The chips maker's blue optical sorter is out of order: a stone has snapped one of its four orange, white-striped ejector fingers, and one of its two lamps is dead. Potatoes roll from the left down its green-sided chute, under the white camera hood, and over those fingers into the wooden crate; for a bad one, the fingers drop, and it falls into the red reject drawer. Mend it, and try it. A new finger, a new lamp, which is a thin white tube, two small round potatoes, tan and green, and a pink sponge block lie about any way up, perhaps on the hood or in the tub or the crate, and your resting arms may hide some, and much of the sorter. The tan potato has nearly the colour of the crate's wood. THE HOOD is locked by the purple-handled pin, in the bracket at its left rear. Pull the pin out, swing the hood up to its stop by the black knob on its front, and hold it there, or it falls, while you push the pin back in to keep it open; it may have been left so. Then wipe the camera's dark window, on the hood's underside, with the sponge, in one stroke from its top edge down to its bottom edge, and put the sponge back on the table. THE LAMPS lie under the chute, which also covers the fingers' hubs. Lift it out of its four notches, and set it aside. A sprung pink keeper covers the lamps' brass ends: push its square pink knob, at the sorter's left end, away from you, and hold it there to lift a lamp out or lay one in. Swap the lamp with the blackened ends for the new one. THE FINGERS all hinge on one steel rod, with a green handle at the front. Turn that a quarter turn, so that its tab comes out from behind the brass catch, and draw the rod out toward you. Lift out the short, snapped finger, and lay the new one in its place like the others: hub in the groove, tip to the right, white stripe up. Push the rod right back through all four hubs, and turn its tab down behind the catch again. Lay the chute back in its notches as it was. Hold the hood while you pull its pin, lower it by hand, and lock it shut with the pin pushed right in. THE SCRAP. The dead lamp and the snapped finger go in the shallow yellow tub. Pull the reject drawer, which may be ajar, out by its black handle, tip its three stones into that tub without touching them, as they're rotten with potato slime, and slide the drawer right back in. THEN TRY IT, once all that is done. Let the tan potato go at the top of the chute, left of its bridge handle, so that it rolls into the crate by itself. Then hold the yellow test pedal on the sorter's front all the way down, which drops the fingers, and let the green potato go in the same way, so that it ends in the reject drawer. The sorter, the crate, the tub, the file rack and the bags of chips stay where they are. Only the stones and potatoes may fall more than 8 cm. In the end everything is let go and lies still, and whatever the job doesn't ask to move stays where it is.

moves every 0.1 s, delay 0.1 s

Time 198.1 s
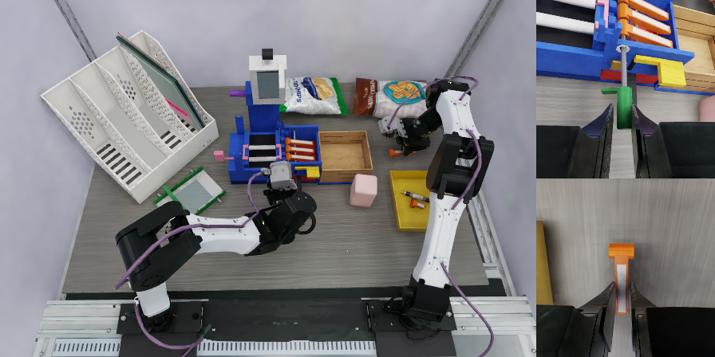C561 R601733405460592498491498600012 L514712366509534594596473501015

R501474495
R501480495
R501491495
R501497496499500500490
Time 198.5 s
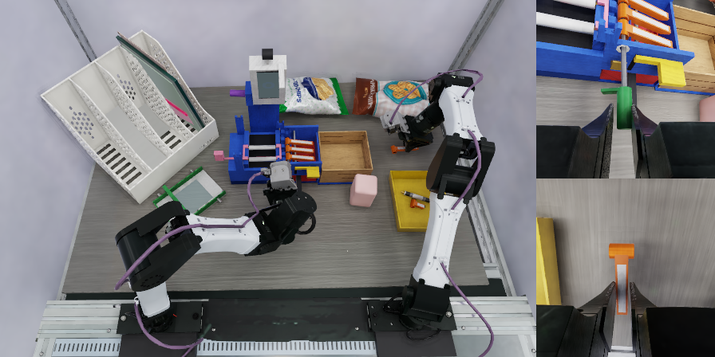C561 R601728405460592498491499600012 L514712366509534594596473501015

R501500497
R501502497499500501490
R501505497
R502507498499500500490
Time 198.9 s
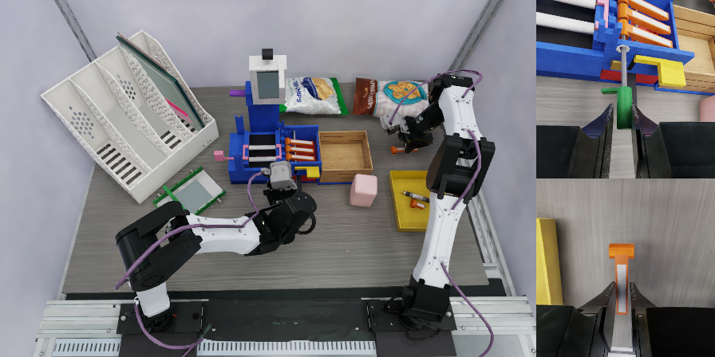C561 R601729404460592497491499600012 L514712366509534594596473501015

R502509499
R502507500
R502506500
R502505499
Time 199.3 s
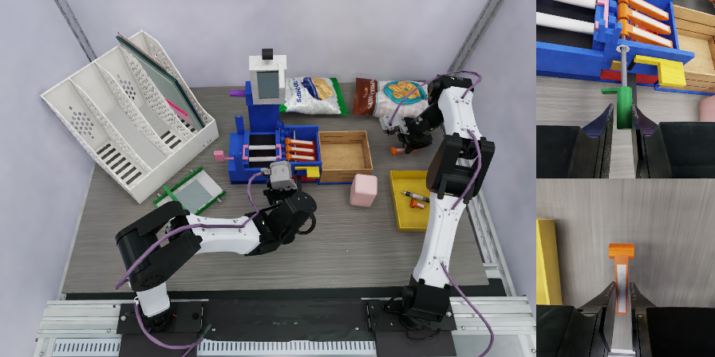C561 R600730404460591497491499600012 L514712366509534594596473501015

R502505499
R502504499
R501504499
R502504499
R502504499
R502504499
R502504499
R502504499
R501504499
R502504499
R502504499
R502504499
R501504499
R501504499
R501504499
R501504498
R501504498
R501503499
hold
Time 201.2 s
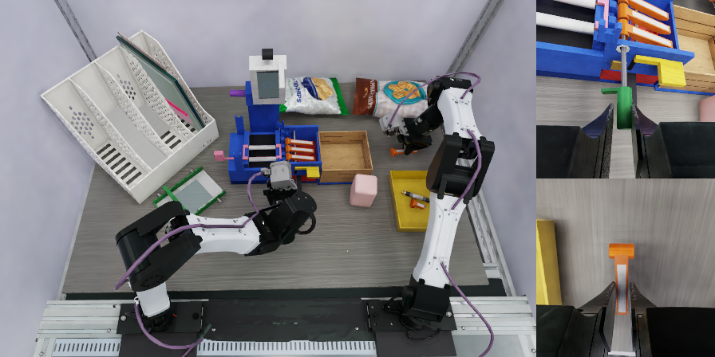C561 R600731404460591496491500600012 L514712366509534594596473501015

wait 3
R498475501502500499490
R496449502504499498490
R481441497505500497490
R466444489505500497490
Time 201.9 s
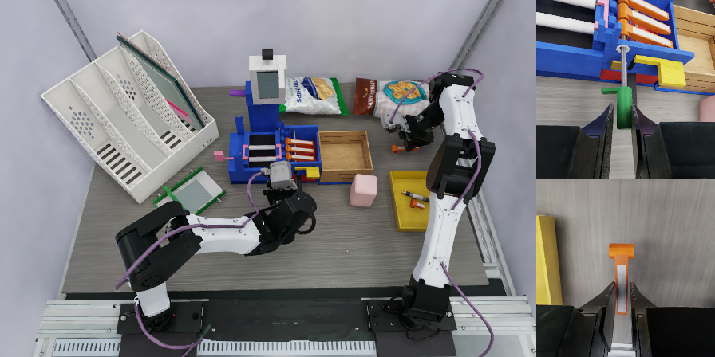C561 R601725406461592500491496600012 L514712366509534594596473501015

R449454470500501497490
R443450467501502497490
R439442487509504497490
R436439504515505498490
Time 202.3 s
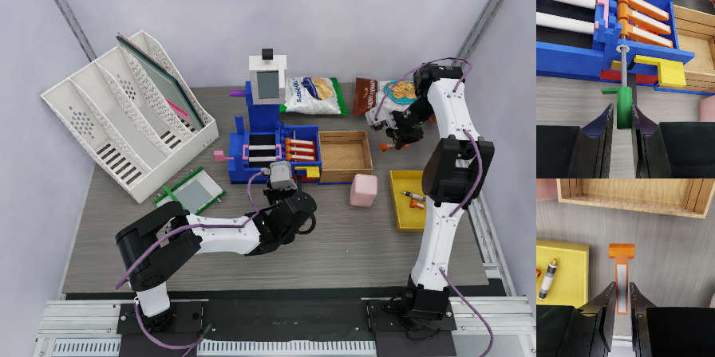C561 R584710397464593498488498599012 L514712366509534594596473501015

R432447510515507499490
R428456508513507500490
R428464508511508502490
R428468509510508503490
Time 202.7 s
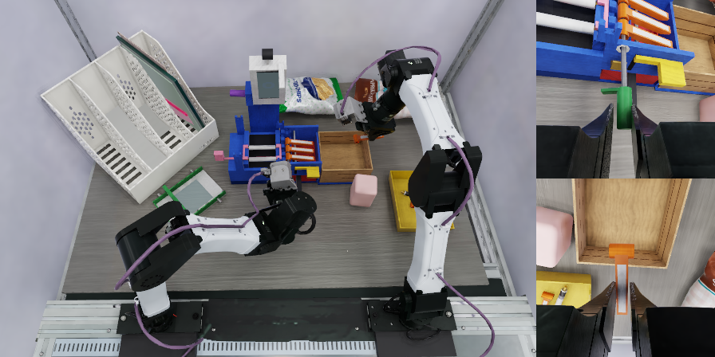C561 R564702397466594504489491599012 L514712366509534594596473501015

R430473519511509505490
R430480528511509506490
R435499532509508506490
R442518531505508505490
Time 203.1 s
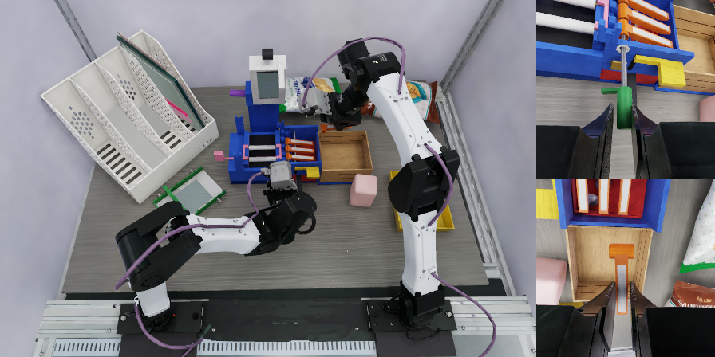C561 R541693401462591515492481598012 L514712366509534594596473501015

R454527524502507503490
R462523522503506503490
R470515520505504503490
R475510518506504503490
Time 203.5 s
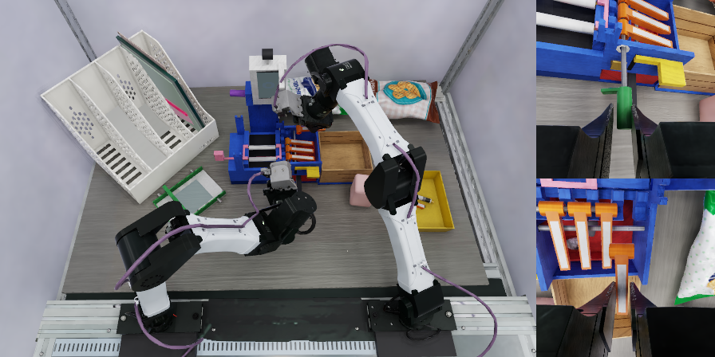C561 R526705405462591514496483598012 L514712366509534594596473501015

R482502516506503503490
R487497514506502503490
R492498509504502503490
R496501504502502502490
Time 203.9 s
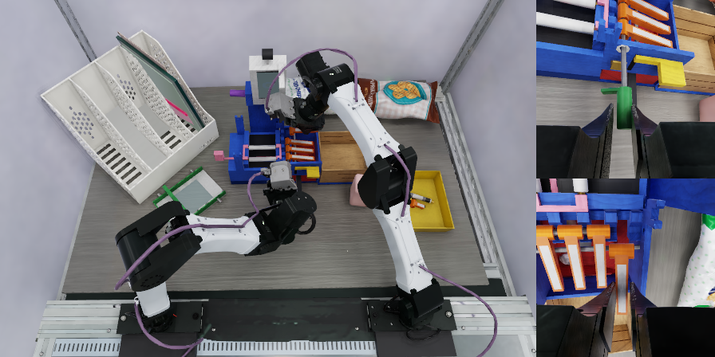C561 R523707407462591516497482598012 L514712366509534594596473501015

R496501504
R496496504502501502490
R495488507505501503490
R495487507505501503490
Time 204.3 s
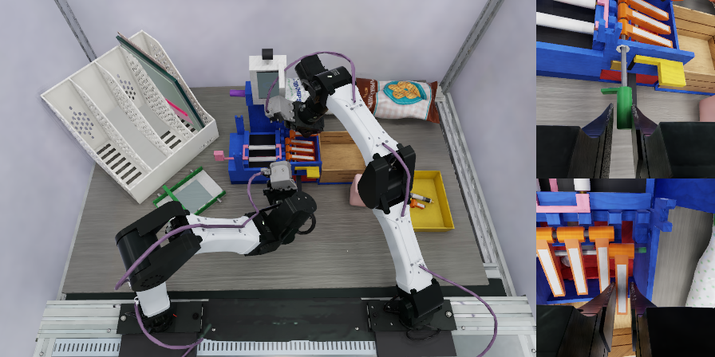C561 R523710406463592514498484599012 L514712366509534594596473501015

R495488506504501503490
R495488506504501503490
R495488507505501503490
R495489506504501503490
R495489506504501503490
R495489506504501503490
R495489506504501503490
R495489506504501503490
R495489506504500503490
R495489506504500503490
R495490506504500503490
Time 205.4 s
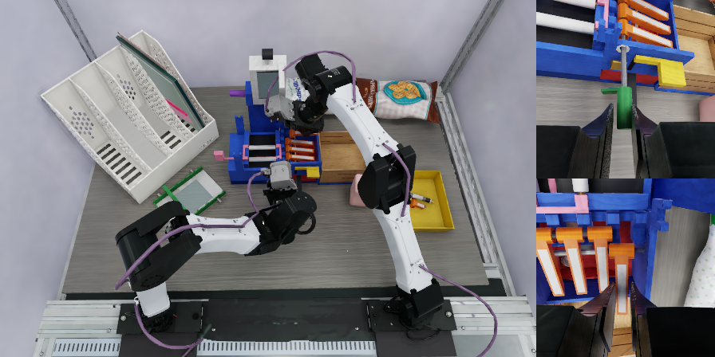C561 R523709407463592515498484599012 L514712366509534594596473501015

R496493504503500502490
R496494504503500502490
R496494504503500502490
R496494504503500502490
R497494503502500502490
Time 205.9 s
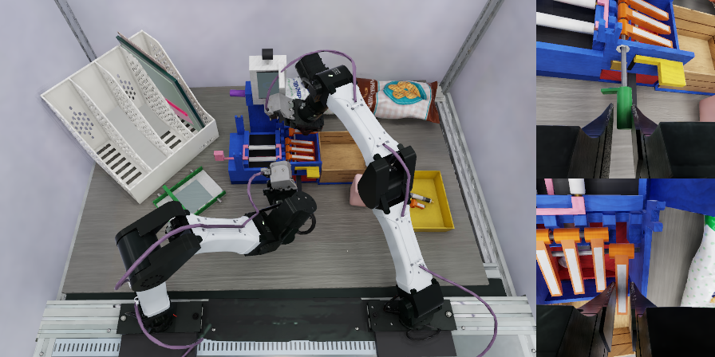C561 R523708407462591516499482598012 L514712366509534594596473501015

R497494502
R497494502
R497494502
R497494502
R497495501
R498496501
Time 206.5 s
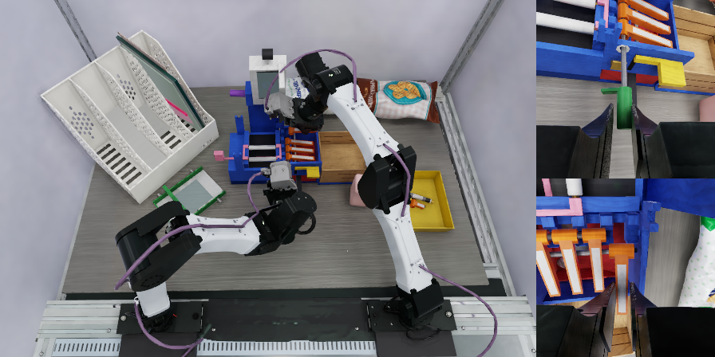C561 R523708408462591517499482598012 L514712366509534594596473501015

R498497501
R498491501502500502490
R497486501504500503490
R497486501504500503490
R498486501504500502490
R498487501503500502490
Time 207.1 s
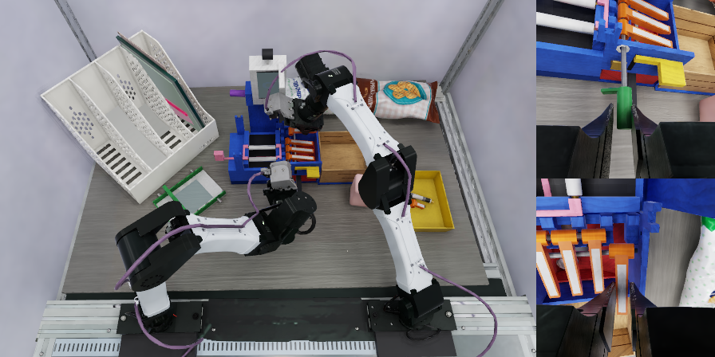C561 R523708408462591517499481598012 L514712366509534594596473501015

R498490501
R498493500501499501490
R498495500
R498495500
R498497499
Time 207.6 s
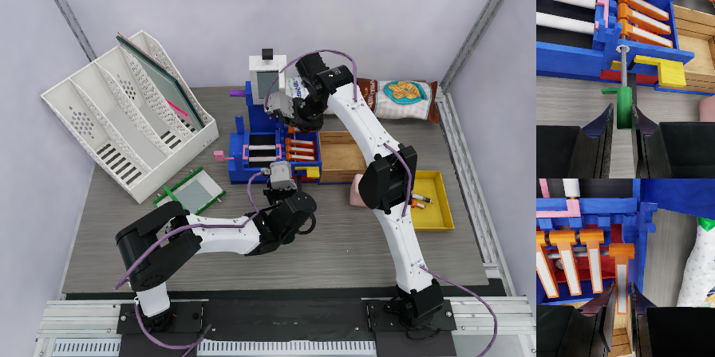C561 R523708408461590518499481598012 L514712366509534594596473501015

R498497499
R499497499
R499497499
R499497499
R498497499
R498497499
R499497499
R499497499
R499497499
R498497499
R499497499
R499497499
R499497499
R499497499
R499497499
R498497499
R499497499
R499497499
R499497499
R498497499
R499497499
R499497499
R499497499
R497494500502497506490
R495491501503495510490
R493494501504494514490
R491489506506494516490
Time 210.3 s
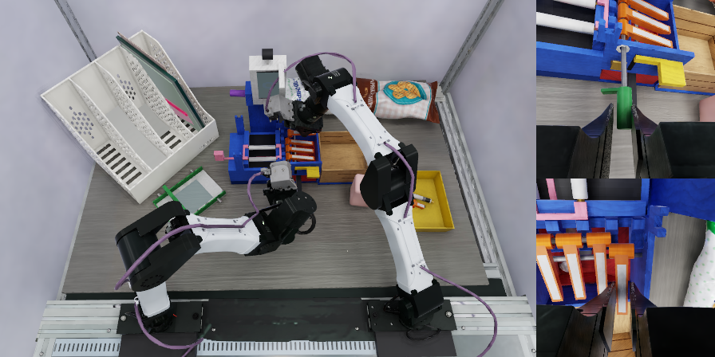C561 R522710406459590515498483598012 L514712366509534594596473501015

R487492506506494514490
R484494506506495510490
R488502505504497505490
R494505503502499501490
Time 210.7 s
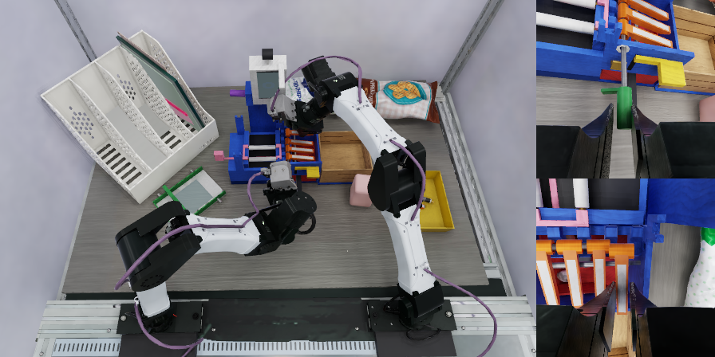C561 R520711407450585516497480598012 L514712366509534594596473501015

R496506502502500500490
R498508501501501498490
R499511501500502497490
R500508501500502498490
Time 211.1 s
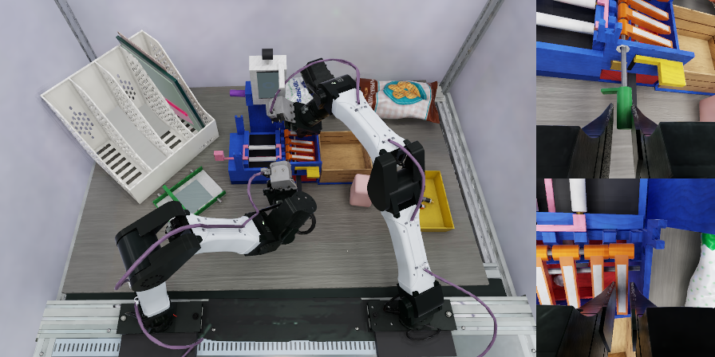C561 R519712408450585516497480598012 L514712366509534594596473501015

R500510501500502497490
R501513502500502495490
R501513501500502495490
R500512501500502496490
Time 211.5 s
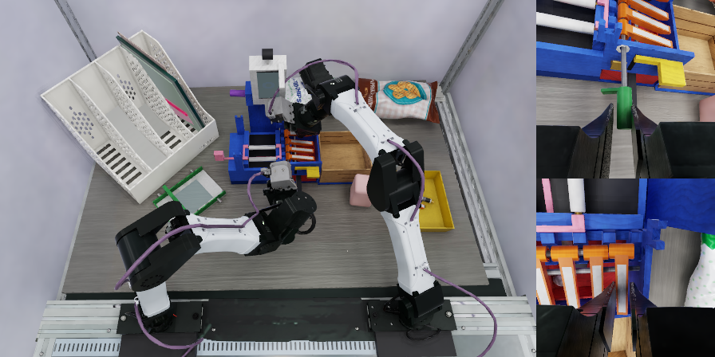C561 R519712408452586517497479598012 L514712366509534594596473501015

R501510501
R502508501499501499490
R501507501
R501508501
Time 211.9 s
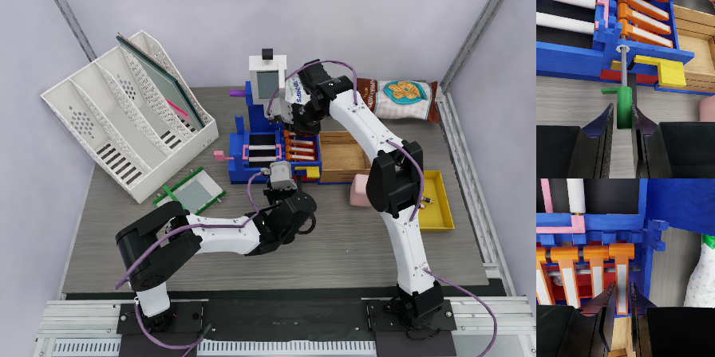C561 R519712408453586518497479598012 L514712366509534594596473501015

R501508501
R501508501
R501508501
R501508501
R501507501
R501507501
R501507501
R501507501
R501507501
R501507501
R501507501
R501506501
R501506501
R500505501
R500504500
R500504500
R500504500
R500504500
R500504500
R500504500
R500504500
R500504500
R500504500
R500505500499500499514
R500505500499500499506
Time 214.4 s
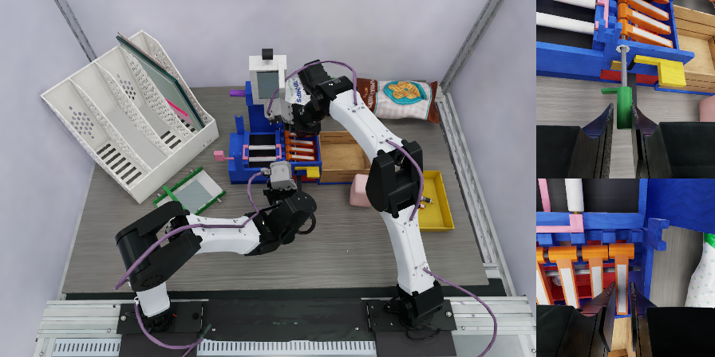C561 R520713408453587518498479598012 L514712366509534594596473501015

R500505500499500499505
hold
R503475498503499502500
R506454496504497504500
